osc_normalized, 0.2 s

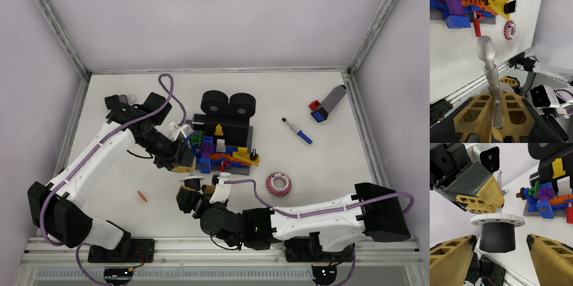R 127 67 211, 75 58 -31, 26 -69 -67, 75. L 180 79 234, -24 -65 -72, -10 -72 68, 9. Camera -159 -4 966, 49 2 -87, 0 -100 -2

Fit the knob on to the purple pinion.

[-0.003, -0.001, 0.000, 0.004, -0.004, 0.002, 0.28, 0.000, 0.000, 0.000, 0.000, 0.000, 0.000, 1.00]
